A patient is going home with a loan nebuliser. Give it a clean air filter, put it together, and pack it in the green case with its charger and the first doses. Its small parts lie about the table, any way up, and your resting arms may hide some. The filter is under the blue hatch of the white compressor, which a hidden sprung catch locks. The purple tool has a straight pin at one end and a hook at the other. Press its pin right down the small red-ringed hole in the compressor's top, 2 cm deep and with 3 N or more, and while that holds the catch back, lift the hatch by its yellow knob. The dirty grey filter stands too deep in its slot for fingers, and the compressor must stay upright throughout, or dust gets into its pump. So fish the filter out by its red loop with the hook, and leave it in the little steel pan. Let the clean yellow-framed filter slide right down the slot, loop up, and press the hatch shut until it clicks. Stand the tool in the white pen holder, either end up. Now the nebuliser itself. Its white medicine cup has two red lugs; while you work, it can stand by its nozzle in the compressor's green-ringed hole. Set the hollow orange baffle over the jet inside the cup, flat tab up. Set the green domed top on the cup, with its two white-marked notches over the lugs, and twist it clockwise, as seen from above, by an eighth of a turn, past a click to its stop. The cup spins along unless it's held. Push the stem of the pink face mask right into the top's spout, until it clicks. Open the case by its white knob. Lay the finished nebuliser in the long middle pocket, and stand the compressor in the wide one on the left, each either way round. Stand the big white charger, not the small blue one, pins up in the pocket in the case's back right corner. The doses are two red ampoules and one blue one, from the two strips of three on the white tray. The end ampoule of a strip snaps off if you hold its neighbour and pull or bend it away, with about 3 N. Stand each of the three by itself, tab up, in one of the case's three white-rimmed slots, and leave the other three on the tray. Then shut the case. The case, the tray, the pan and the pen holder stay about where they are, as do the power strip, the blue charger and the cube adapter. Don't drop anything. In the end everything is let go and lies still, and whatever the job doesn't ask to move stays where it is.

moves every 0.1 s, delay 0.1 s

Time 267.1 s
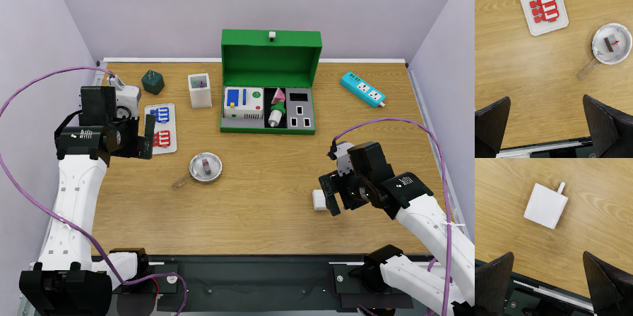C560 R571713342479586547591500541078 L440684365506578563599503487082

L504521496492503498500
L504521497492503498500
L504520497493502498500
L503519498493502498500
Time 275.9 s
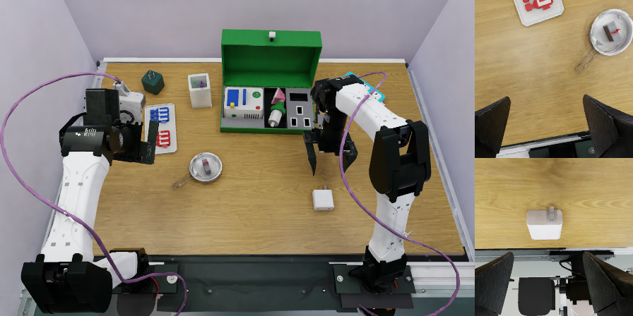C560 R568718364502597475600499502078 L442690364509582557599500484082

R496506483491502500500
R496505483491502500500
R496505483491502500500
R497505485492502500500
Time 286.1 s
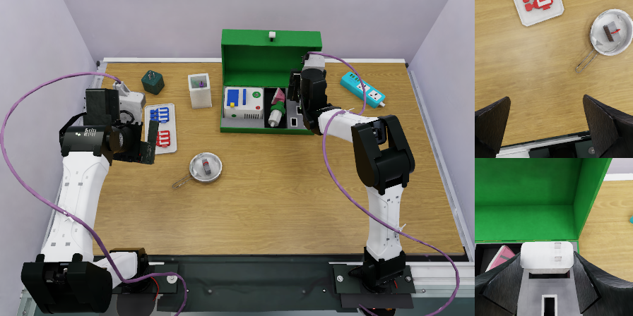C560 R557714444504528596600500496053 L442690364509582557599500484082

R498497499
R498499499
R498499499
R498499499
R498499499
R498499499
R499499499
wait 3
R499503497
R498506496498499500490
R498510496
R499514496
R499514496
R499514496
R499514496
R499514496
R499514496
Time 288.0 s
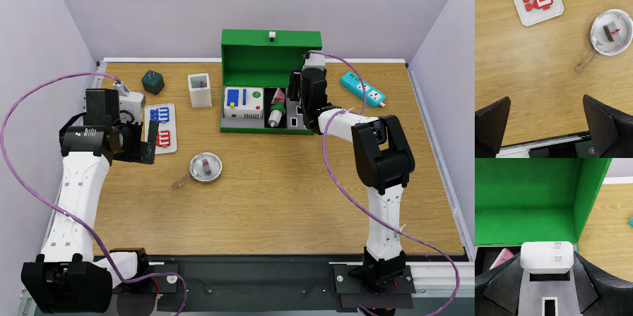C560 R557713444504528596600501496053 L442690364509582557599500484082

R499514496
R499512497
R499509498
R499507499
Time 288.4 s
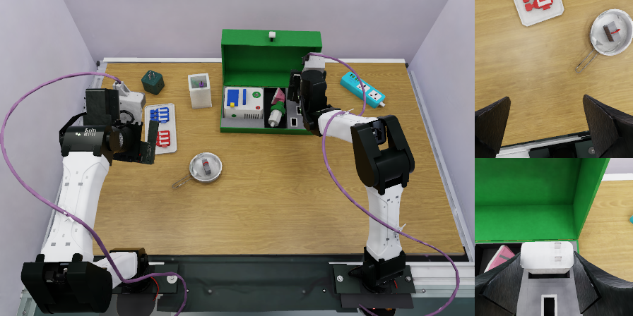C560 R557716443504529596600500496053 L442690364509582557599500484082

R499505499
R499502500
hold
hold
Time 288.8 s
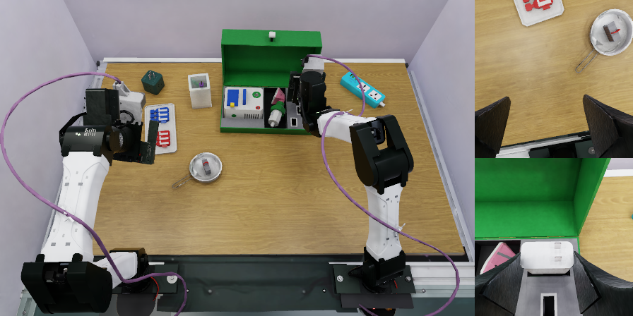C560 R557717443504529595600500496053 L442690364509582557599500484082

hold
R500504500
R500508500499500499490
R500513500
R500517500
R500517500
R499516500
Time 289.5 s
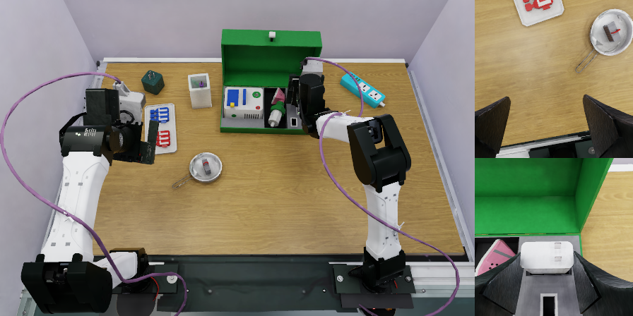C560 R557722443504531595600499496053 L442690364509582557599500484082

R499509501
R499504501
hold
R500497501
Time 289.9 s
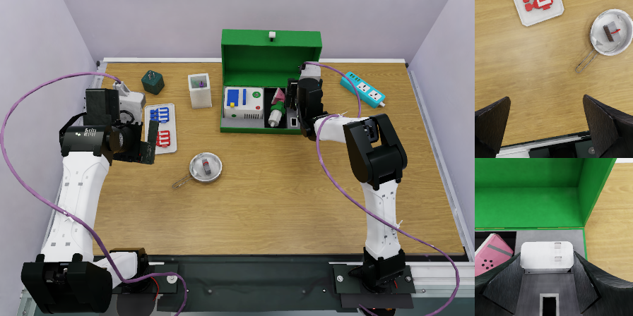C560 R556724443504531595600499496053 L442690364509582557599500484082

R501498500
hold
hold
R501499500501500500514
R501499500501500500512
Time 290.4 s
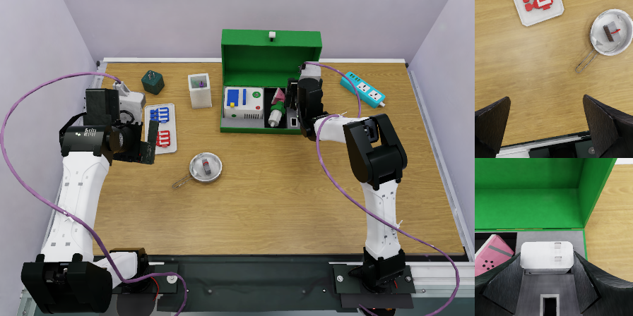C560 R556724443504530595600500496059 L442690364509582557599500484082

R501499500501500500512
hold
R501503498
R501503498
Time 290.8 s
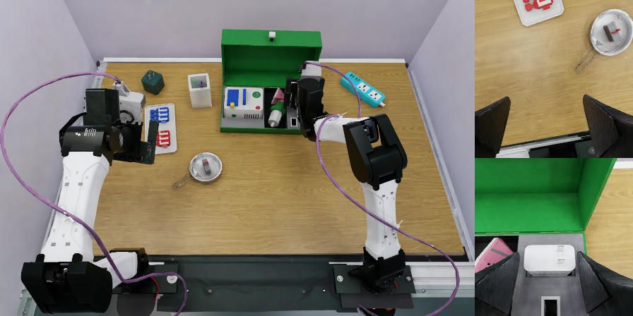C560 R556723444504529596600500496065 L442690364509582557599500484082

R501503499
R501495491 L501507510497498500500
R501488482 L501515520494496500500
R501478471 L502530540487492499500
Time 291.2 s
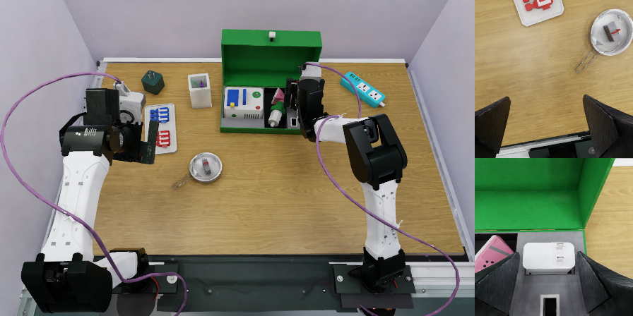C560 R557726441504531595600499496065 L441692365509583555599500485082

R500460467501500500500 L502538556483488499500
R510453458497499498500 L503541569482485500500
R523455451491499495500 L502543572482483501500
R535462440485498493509 L502539565484483501500
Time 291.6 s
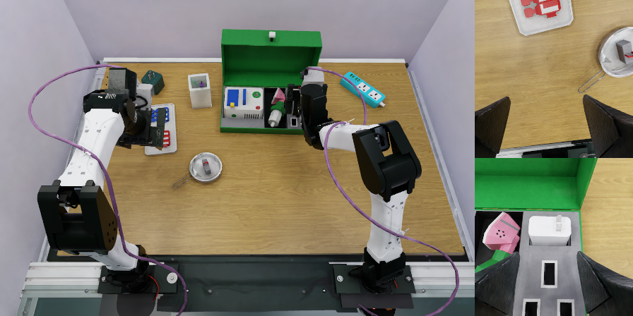C560 R558713427502534594600498499066 L442709387503594534600497498082

R539469432480496492508 L502536557484483501500
R543478425475495491511 L501526536485486501500
R543485421472494492506 L502518520487489501500
R541491417470493493509 L502508501490493501500
